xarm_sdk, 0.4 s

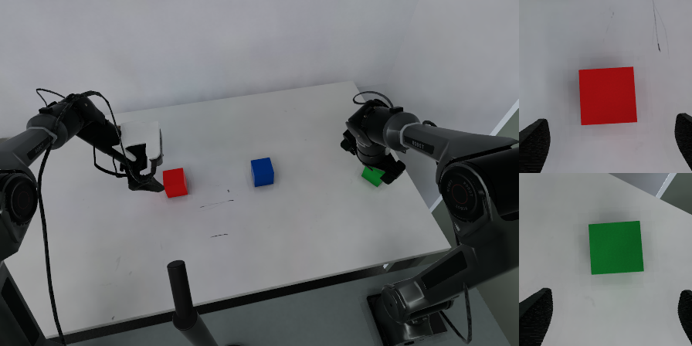R 304 -354 97, 24 -37 -90, -88 -47 -4, 93. L 385 133 89, 2 -43 -90, -100 0 -2, 93. Camera -107 -14 700, 58 -11 -81, -19 -98 -1
right.set_servo_cartesian([303.5, -354.3, 96.6, -177.6, -25.8, -62.8])
right.set_gripper_position(845)
left.set_servo_cartesian([385.3, 133.4, 89.3, -178.6, -25.5, -90.8])
left.set_gripper_position(847)

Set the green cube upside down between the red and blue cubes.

right.set_servo_cartesian([307.5, -365.4, 93.3, -179.9, -29.6, -59.0])
right.set_gripper_position(850)
left.set_servo_cartesian([379.7, 142.3, 99.5, -178.2, -24.2, -91.3])
left.set_gripper_position(846)
